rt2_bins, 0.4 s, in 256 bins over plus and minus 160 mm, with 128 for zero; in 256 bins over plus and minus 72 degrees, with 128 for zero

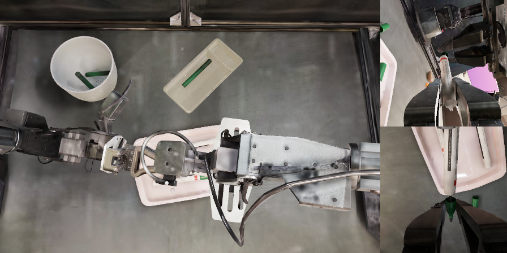R 56 -75 131, 0 2 -100, 99 -13 0, 8. L 67 20 127, -15 -99 2, -23 5 97, 13. Camera -3 -5 703, 25 -1 -97, 1 -100 1

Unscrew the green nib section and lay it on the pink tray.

0 128 129 128 128 128 128 255 128 128 128 128 128 128 255
